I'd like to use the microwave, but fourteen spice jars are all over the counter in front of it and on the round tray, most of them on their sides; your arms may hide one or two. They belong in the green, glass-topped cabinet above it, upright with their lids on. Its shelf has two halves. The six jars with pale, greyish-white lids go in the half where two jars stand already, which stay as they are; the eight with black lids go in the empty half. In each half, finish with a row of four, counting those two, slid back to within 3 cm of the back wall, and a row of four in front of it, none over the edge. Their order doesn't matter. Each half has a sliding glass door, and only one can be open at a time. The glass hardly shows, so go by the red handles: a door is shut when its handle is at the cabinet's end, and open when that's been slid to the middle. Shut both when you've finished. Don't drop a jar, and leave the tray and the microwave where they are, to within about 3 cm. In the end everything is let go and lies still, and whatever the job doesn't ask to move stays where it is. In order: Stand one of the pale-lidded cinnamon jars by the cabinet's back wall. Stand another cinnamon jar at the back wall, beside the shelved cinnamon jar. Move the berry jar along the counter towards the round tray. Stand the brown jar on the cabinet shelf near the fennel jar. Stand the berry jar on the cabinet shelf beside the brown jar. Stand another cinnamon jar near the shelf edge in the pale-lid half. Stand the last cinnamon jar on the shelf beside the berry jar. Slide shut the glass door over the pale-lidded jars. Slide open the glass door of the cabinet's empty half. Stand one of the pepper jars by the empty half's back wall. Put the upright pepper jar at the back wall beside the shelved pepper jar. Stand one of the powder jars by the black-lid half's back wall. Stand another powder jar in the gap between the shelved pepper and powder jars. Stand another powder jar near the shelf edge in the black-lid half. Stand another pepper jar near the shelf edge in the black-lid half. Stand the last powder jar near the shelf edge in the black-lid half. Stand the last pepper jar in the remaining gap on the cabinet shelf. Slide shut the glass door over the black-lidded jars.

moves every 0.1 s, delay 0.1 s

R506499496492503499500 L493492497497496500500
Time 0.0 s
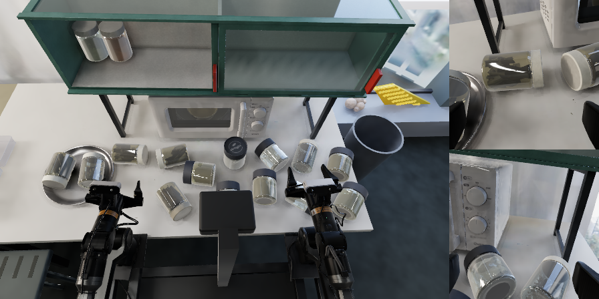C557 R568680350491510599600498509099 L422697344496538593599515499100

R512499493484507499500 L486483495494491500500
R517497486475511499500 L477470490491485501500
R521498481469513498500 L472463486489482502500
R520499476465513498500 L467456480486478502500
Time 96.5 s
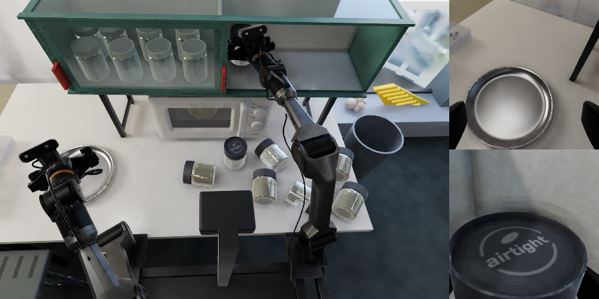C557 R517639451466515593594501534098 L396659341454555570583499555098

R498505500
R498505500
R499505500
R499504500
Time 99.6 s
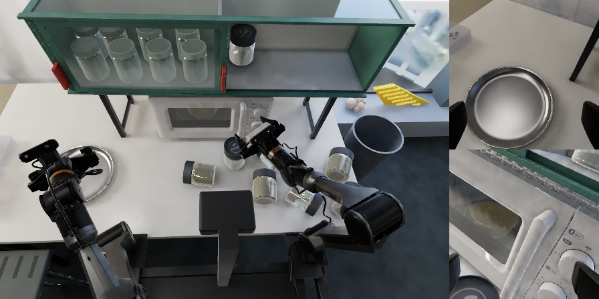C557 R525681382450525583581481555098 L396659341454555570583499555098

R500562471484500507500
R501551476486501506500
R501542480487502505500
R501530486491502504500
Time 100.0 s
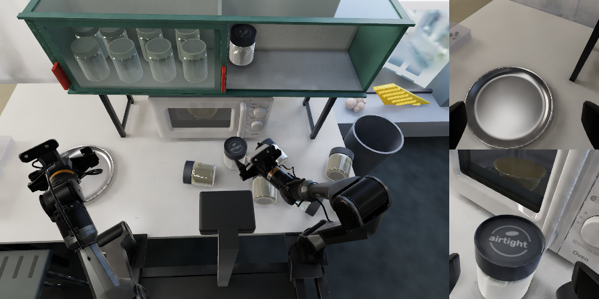C557 R525701372449538577582494557098 L396659341454555570583499555098

R502523490493502503500
R501512495496501502500
R501504499
hold
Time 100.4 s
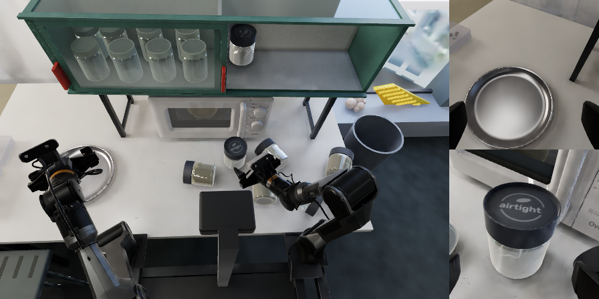C557 R525707369449543575582499557098 L396659341454555570583499555098

hold
hold
R492503511
R485508522
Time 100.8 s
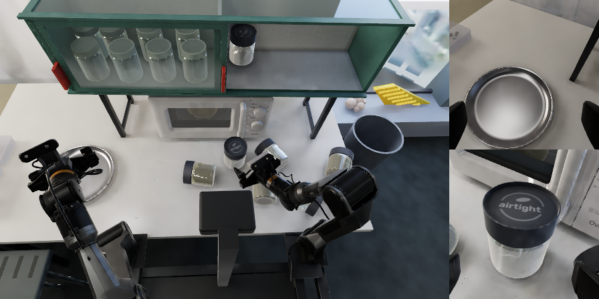C557 R525708369449544574583500556098 L396659341454555570583499555098

R480510532
R478510535
R480511531
R485514526
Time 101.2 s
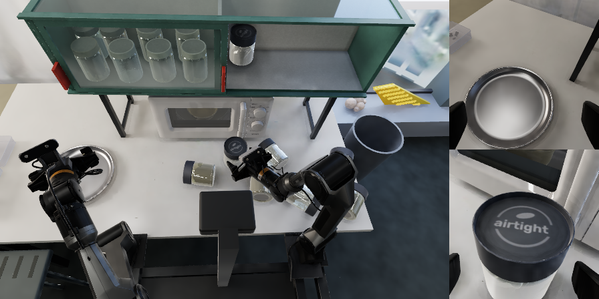C557 R517710380448540575582500557098 L396659341454555570583499555098

R492515518
R495512513
R499508508
R500505505
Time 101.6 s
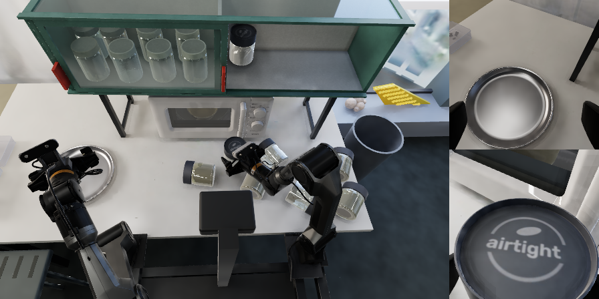C557 R514714384448541575582500557098 L396659341454555570583499555098

R502503503
R502503502
R502503502
R502503502499501500460
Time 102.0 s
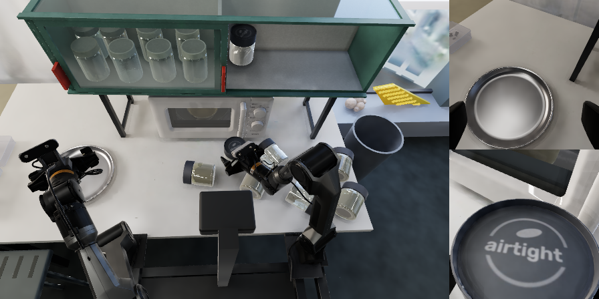C557 R514714384448541575582500557098 L396659341454555570583499555098

R502503501499501500460
R502502501499501500460
R502502501499501500460
R502495501500501500460
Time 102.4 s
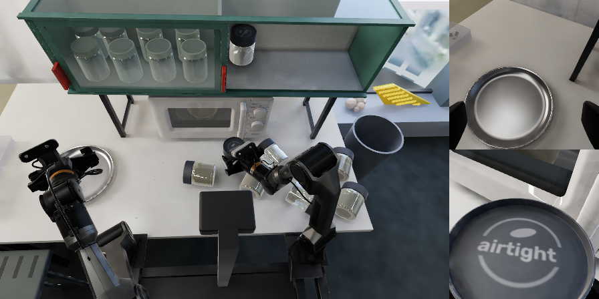C557 R513714385448541575582500557084 L396659341454555570583499555098

R501488501
R502474498
R503461496
R507441492504501503490
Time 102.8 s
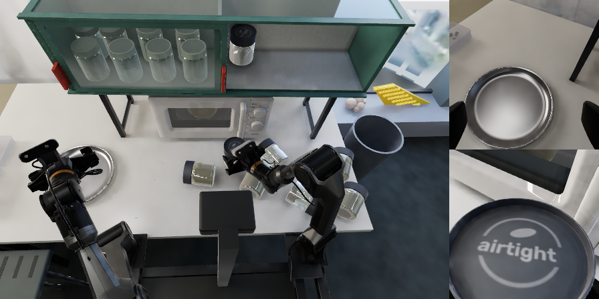C557 R515711383450546573583500556084 L396659341454555570583499555098

R511427490507501505490
R517419491510503506490
R522418492510505506490
R525418495511506506490
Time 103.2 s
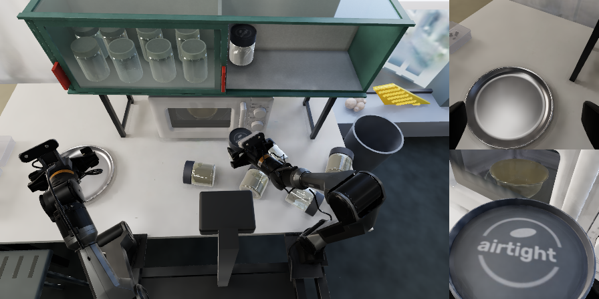C557 R520690380451540577584501553084 L396659341454555570583499555098

R526416498512506506490
R524419502513506506490
R523423504513507505490
R520429507512506504490
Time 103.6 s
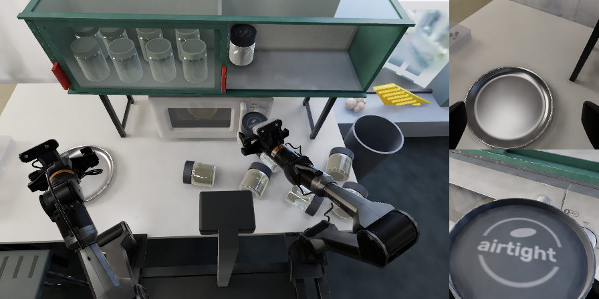C557 R528668382456532584589502546084 L396659341454555570583499555098

R520431509512506502490
R518437513511506502490
R517441514511506501490
R511456509509504500490
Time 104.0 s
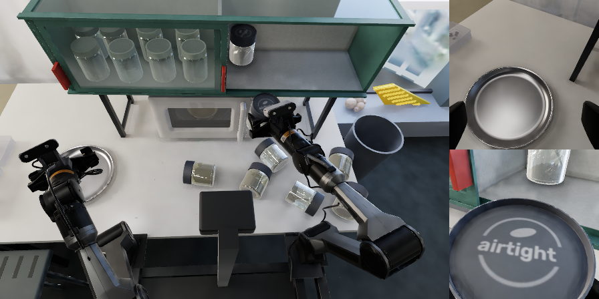C557 R534652387462525589592503539084 L396659341454555570583499555098

R505471503508501500490
R501482500506500499490
R500485499506500499490
R500485499506500499490
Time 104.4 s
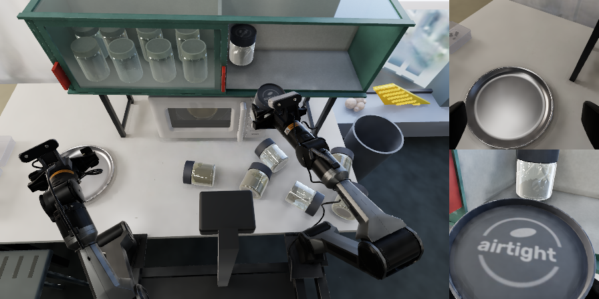C557 R535649388463524590593502537084 L396659341454555570583499555098

R500484499506500499490
R500484499506500499490
R500486499505500500490
R500490499504500501490
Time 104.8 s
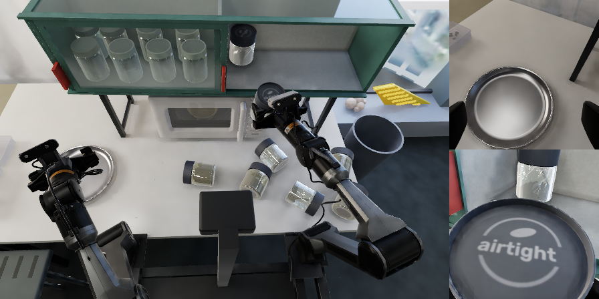C557 R535647388463522590593500538084 L396659341454555570583499555098

R500494499
R500497499
hold
hold
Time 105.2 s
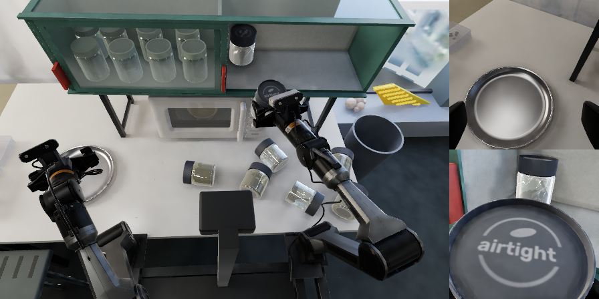C557 R535645388463519591593500538084 L396659341454555570583499555098

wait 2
R505491510501502499490
R509480520502505499490
R516472538501508498490
R519474552498509498490
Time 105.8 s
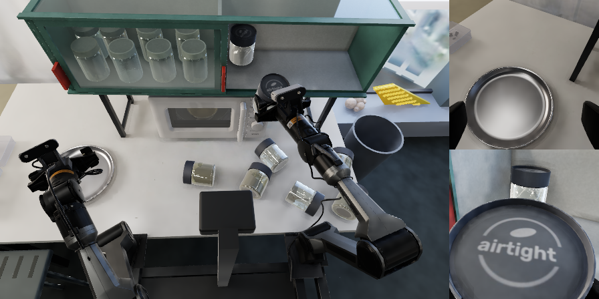C557 R538637393467515593594498534084 L396659341454555570583499555098

R521485559493510498490
R520494560491509499490
R516503552489507500490
R512508543489505500490
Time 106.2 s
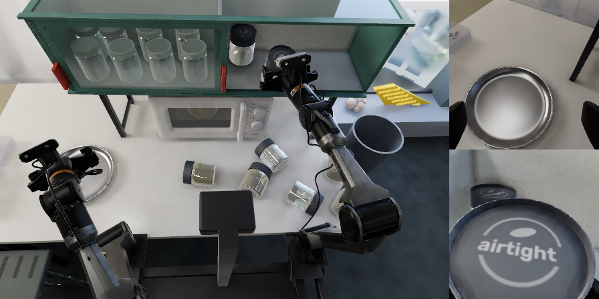C557 R544631413477520595597498524084 L396659341454555570583499555098

R508511533490503500490
R506512527491502500490
R504512523491502500490
R504512522491502501490
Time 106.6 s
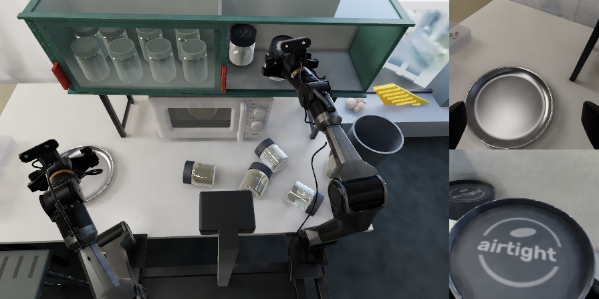C557 R546632423480528594598499521084 L396659341454555570583499555098

R504512524490502500490
R505512527490502500490
R504513528489502500490
R503513527489502500490
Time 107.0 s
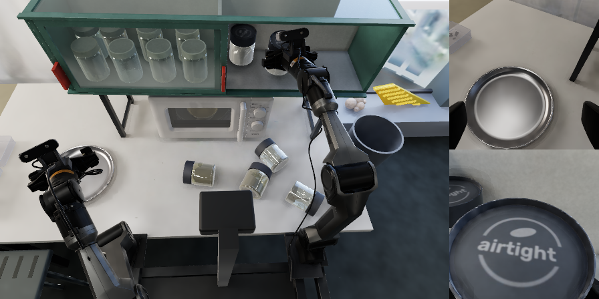C557 R547633432483536592598499519084 L396659341454555570583499555098

R501512529491501500490
R499511531493501501490
R497510533495500501490
R495511533496500501490
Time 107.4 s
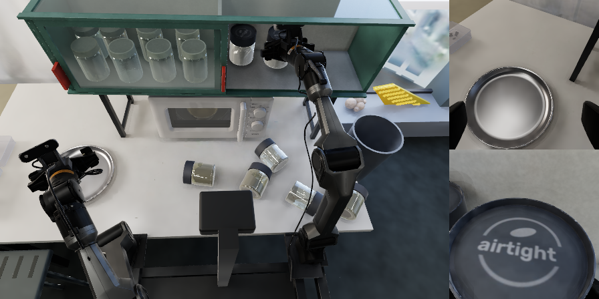C557 R547635442483541590598499519084 L396659341454555570583499555098

R496514527497500501490
R496516522497500501490
R497516513497500501490
R498515508
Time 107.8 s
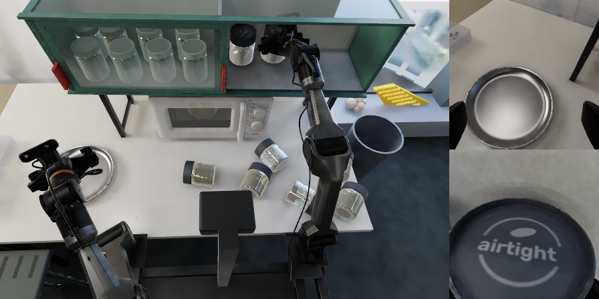C557 R545638450483542589598499519084 L396659341454555570583499555098

R499512503498501501505
R499508502
R498507501498500501514
R498505501
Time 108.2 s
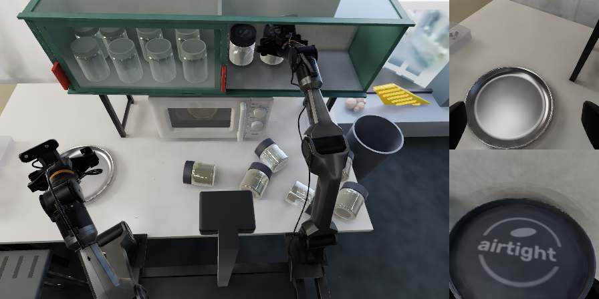C557 R545640451483543589598500518089 L396659341454555570583499555098

R498505501498500501509
R498507500
R498509500
R499509500
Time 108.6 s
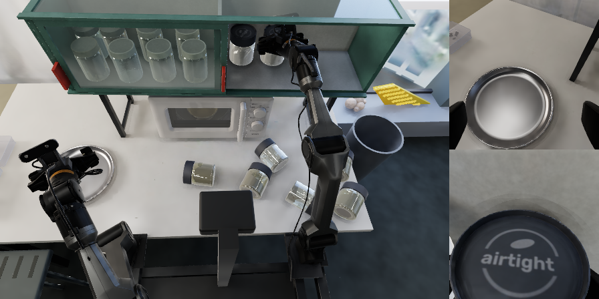C557 R545638451483542589598500518098 L396659341454555570583499555098

R499508500
R499508500
R499507500
R499505500
R499502500
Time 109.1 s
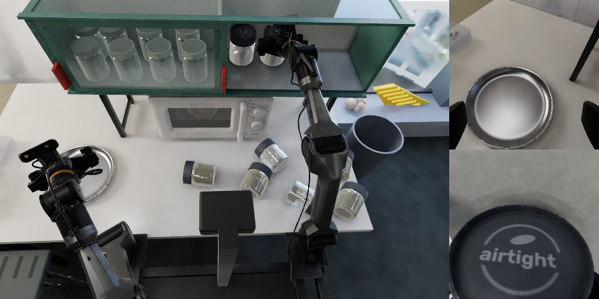C557 R545640451483543589598500518098 L396659341454555570583499555098

hold
hold
hold
hold
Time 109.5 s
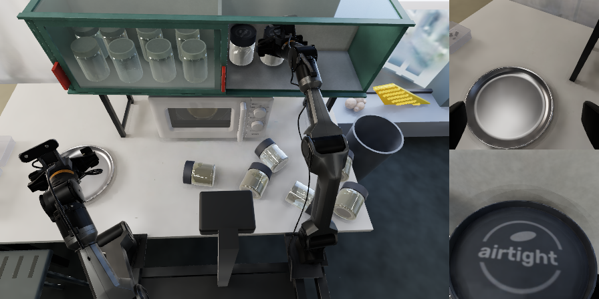C557 R545641451484544588598500518098 L396659341454555570583499555098

hold
R502494489
R504490477
R505485469
R505477466502500500500
R504488464498501499500
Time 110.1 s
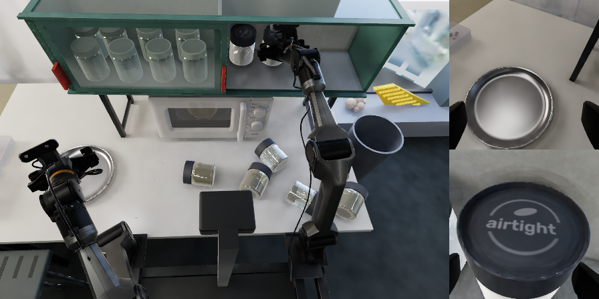C557 R546639443484547587598501518098 L396659341454555570583499555098

R503504462493501499500
R500521450486502497500
R498529440482503495500
R496528432482504495500
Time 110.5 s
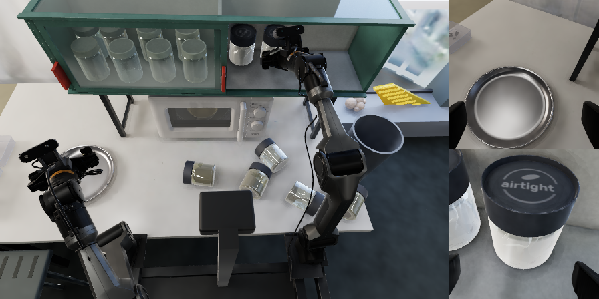C557 R547644428486558580599501516098 L396659341454555570583499555098

R495525428483505496500
R494528430482506500500
R494532433481507503500
R492543438479510507500
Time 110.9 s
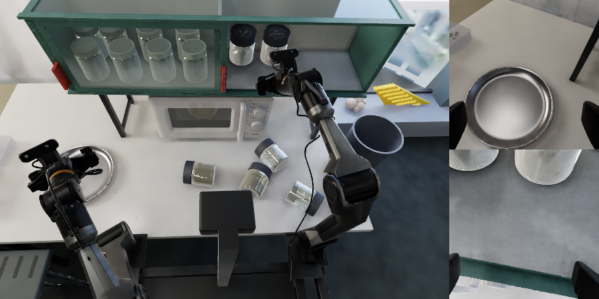C557 R543653404490574567599503511098 L396659341454555570583499555098

R492550441477512509500
R491556444475514510500
R489559445473515510500
R487560446472517510500
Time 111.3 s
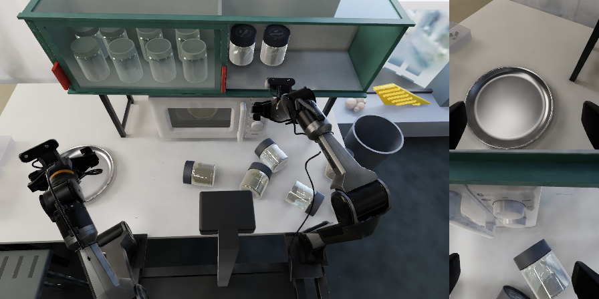C557 R541670386492589545599512494098 L396659341454555570583499555098

R487560446472518509500
R488559448472519507500
R488558449472519505500
R490552454475518502500
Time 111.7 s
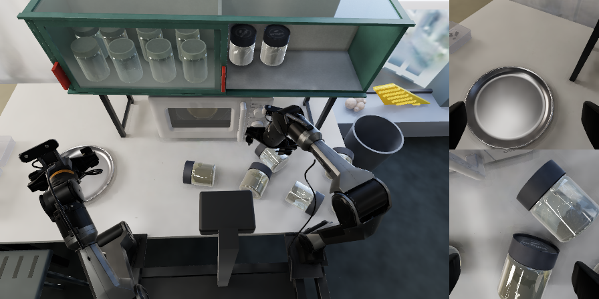C557 R537689369491598518594514469098 L396659341454555570583499555098

R491547459477516500500
R495529473485510499500
R499515486492505499500
R501506493496502500500
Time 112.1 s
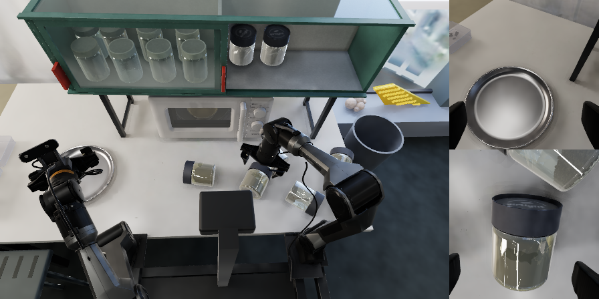C557 R535700360492600501589507454098 L396659341454555570583499555098

R501504496
R502504496
R503504496
R502503497
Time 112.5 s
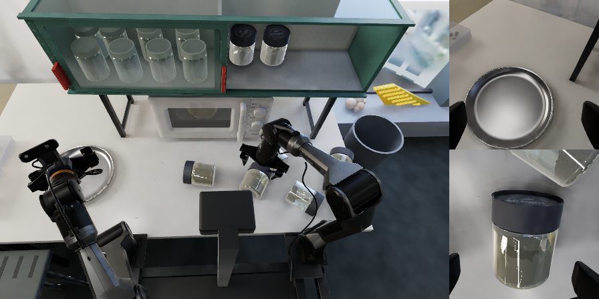C557 R534700359492600500589507454098 L396659341454555570583499555098

R502502498
hold
hold
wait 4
R500514503497499498500
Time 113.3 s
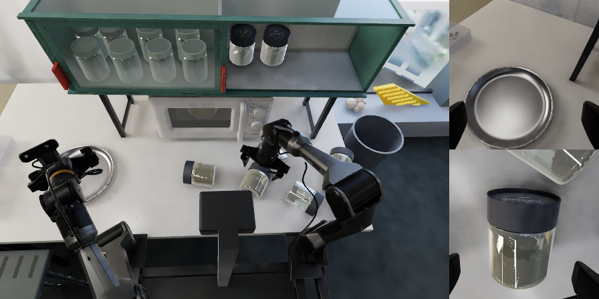C557 R535701359492600499588506453098 L396659341454555570583499555098

R500527505493499496500
R500538504494500496500
R499541503
R497537503
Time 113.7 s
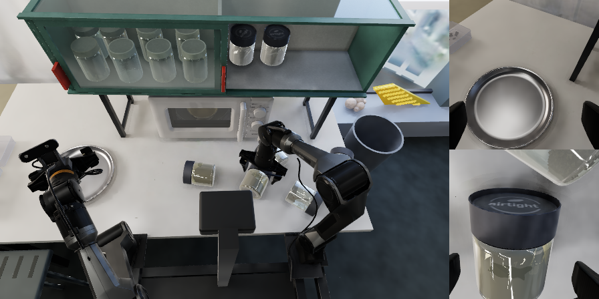C557 R536712358498599490588497453098 L396659341454555570583499555098

R496532504503500501500
R495523503503499501500
R496516502502499501500
R496508503
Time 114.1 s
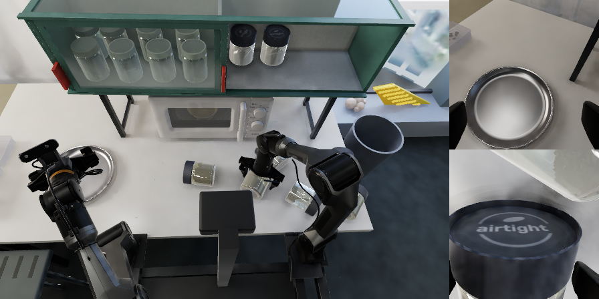C557 R536721359498600491588498452098 L396659341454555570583499555098

R495503503
R496501502
R496500502
R496500502
R496500502502499501460
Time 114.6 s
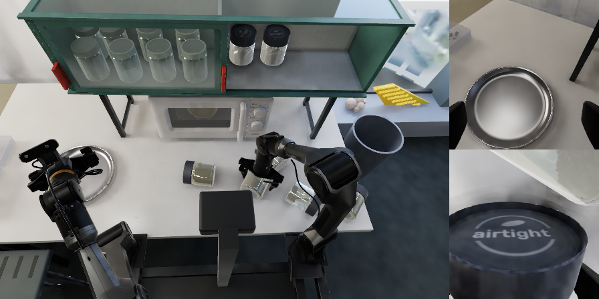C557 R536722359497600491588498452098 L396659341454555570583499555098

R497500502502499501460
R498500501501499500460
R499500501501499500460
R499493501501500500460
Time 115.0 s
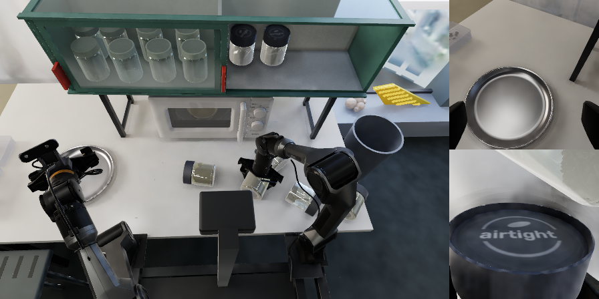C557 R535722359497600492588499453084 L396659341454555570583499555098

R499487501
R498471502503499503490
R498456505506499506490
R500441512515497512490
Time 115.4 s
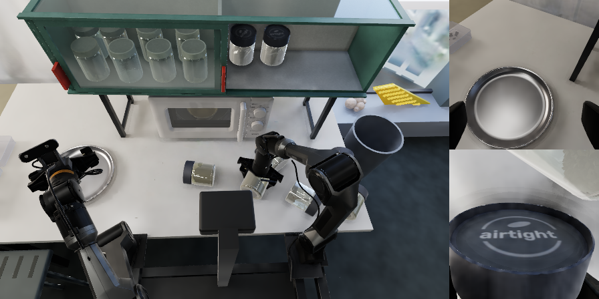C557 R534716359495600494589502455084 L396659341454555570583499555098

R503433519522495517490
R509433525528494517490
R513436527530495515490
R516439530533496512490
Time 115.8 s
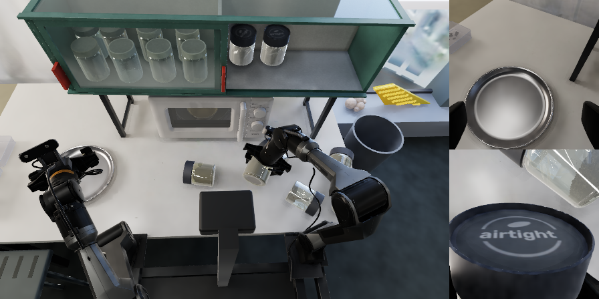C557 R536696365476595519589529464084 L396659341454555570583499555098

R518439531535497509490
R521438532537498506490
R523437532538500504490
R525435533539502501490
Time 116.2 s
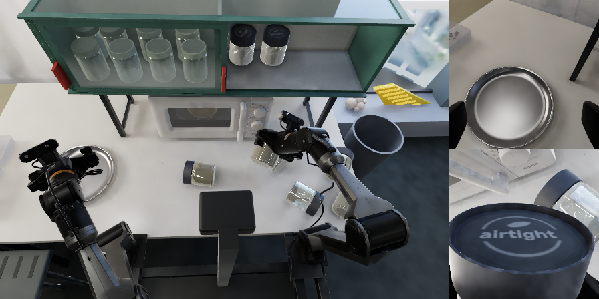C557 R542679374466580550586548482084 L396659341454555570583499555098

R527433532539503499490
R530431532539505497490
R533429532539507495490
R533433529535509494490
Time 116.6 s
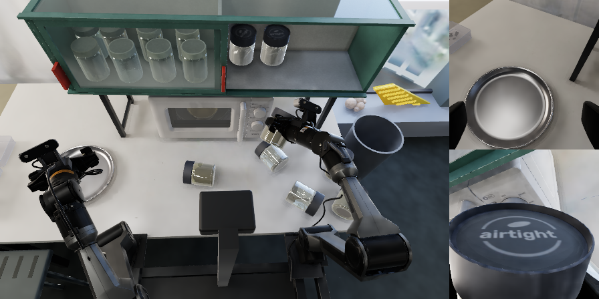C557 R549662384468554578586551500084 L396659341454555570583499555098

R533436527532511493490
R524453517522508495490
R515467508514505497490
R509477503508503499490
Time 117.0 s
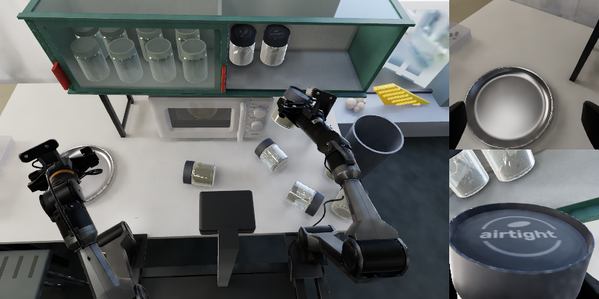C557 R556651391476536590589546505084 L396659341454555570583499555098

R506481501505502500490
R506482501505502500490
R506482501505502501490
R504485500504502500490
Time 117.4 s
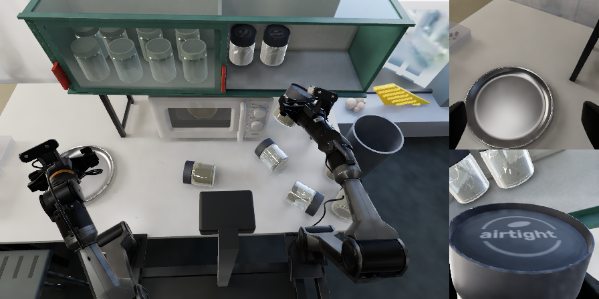C557 R557650392477535591589546505084 L396659341454555570583499555098

R503489500503501500490
R501493500
R501497500
hold
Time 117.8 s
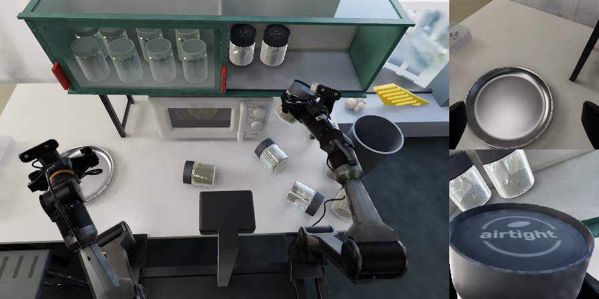C557 R557647392478532592589546505084 L396659341454555570583499555098

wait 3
R506492505500502496490
R512484510501504492490
R519479515500507488490
R522481519499509486490
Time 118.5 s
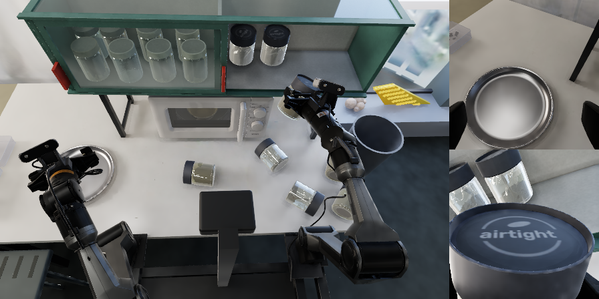C557 R560640394483530594592539504084 L396659341454555570583499555098

R525486523498511485490
R525488525498511485490
R525492529498513485490
R525494531498514485490
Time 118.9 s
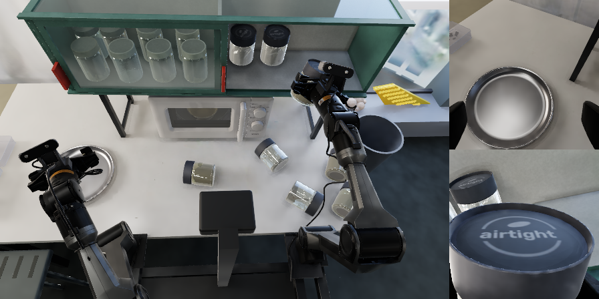C557 R569633402501530595597523491084 L396659341454555570583499555098

R527499535499515485490
R529501537499516485490
R530505541501518485490
R532506544502519485490
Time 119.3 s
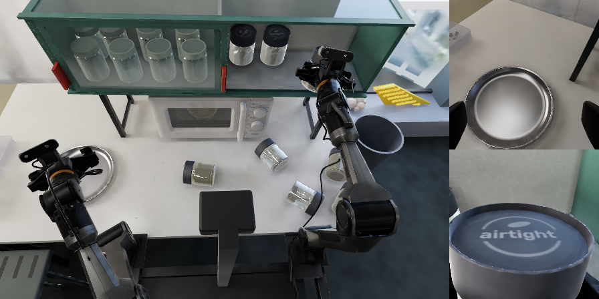C557 R579632415523527593596508474084 L396659341454555570583499555098

R536507552506521487490
R540507557510522489490
R541509559510519493490
R543510557509516496490
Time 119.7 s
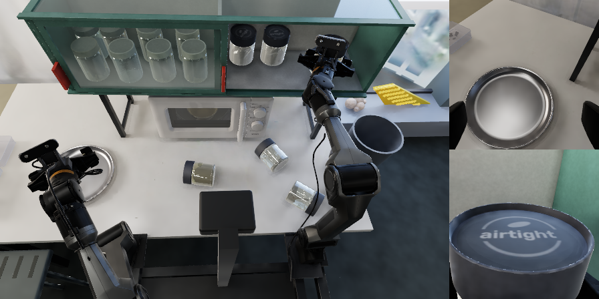C557 R588635435544516588590501455084 L396659341454555570583499555098

R540508548506511497490
R535505539503507498490
R527505527501504498490
R520507520500503497490
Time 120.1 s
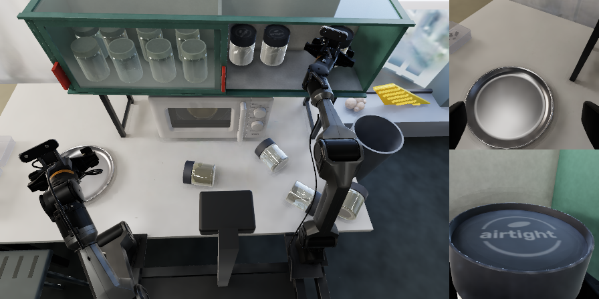C557 R599638450551511585586503448084 L396659341454555570583499555098

R511510512
R507513507
R504509503499502498506
R504505501
